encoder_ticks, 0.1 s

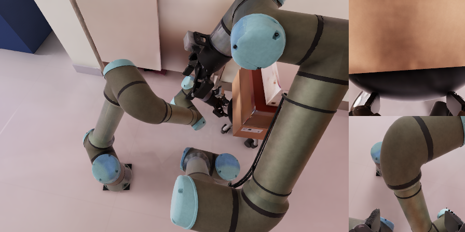R joints 75 -119 68 -31 -67 71, 161 -65 586, -2 42 -91, 100 5 1, 87. L joints 30 -58 109 -187 -122 -151, 340 -346 138, -17 -79 -59, -98 21 -1, 88. Camera -189 -9 1041, 48 -3 -88, -2 -100 2
2903,689,2825,1695,1290,2856,87,2388,1391,3284,-79,655,327,88

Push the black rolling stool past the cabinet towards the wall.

2903,689,2825,1695,1290,2856,87,2344,1434,3207,-62,687,291,88
